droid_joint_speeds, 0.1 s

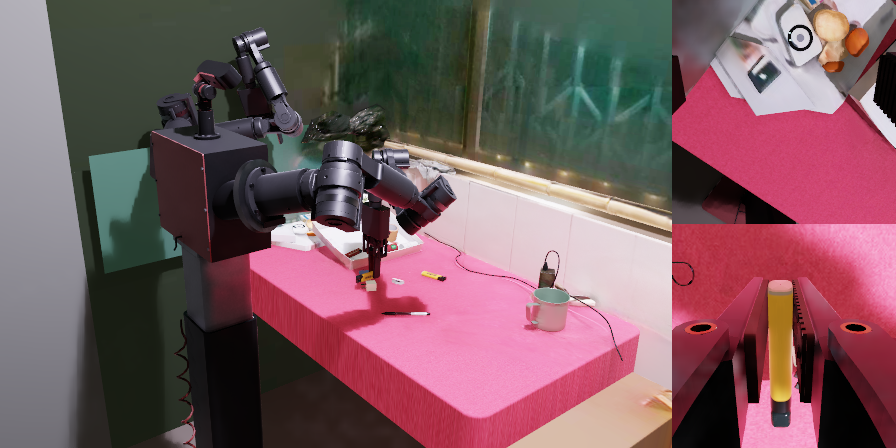R joints -29 83 57 -70 47 106 59, 437 -53 42, 0 -1 -100, 0 -100 1, 12. L joints -21 100 -131 -109 111 142 40, 377 467 358, 30 3 -95, 62 -76 17, 86. Camera -724 -1443 861, 55 76 -34, 81 -59 0

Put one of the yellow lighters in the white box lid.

[0.07, 0.01, 0.03, 0.01, 0.02, 0.08, 0.01, 0.92, 0.00, 0.00, 0.00, 0.00, 0.00, 0.00, 0.00, 0.00]
